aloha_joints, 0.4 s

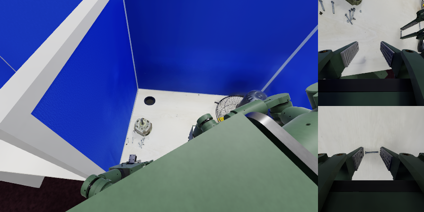R joints 125 -53 3 121 36 -86 32, 256 -310 16, 0 0 -100, -79 62 0, 43. L joints -65 -118 154 -99 25 79 -18, 303 -77 79, 18 -50 -85, -54 -77 34, 56. Torso joints 270. Base. Head -30 55. Camera 106 -34 828, 50 -29 -82, -49 -87 1
[-1.129, -2.066, 2.684, -1.736, 0.444, 1.387, -0.321, 0.65, 2.174, -0.926, 0.047, 2.104, 0.636, -1.504, 0.566, 0.50, 0.270, 0.000, 0.000, 0.000, -0.521, 0.961]

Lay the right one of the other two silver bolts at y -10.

[-1.129, -2.066, 2.684, -1.736, 0.444, 1.387, -0.321, 0.66, 2.263, -0.992, 0.103, 2.151, 0.753, -1.629, 0.576, 0.52, 0.270, 0.000, 0.000, 0.000, -0.521, 0.958]
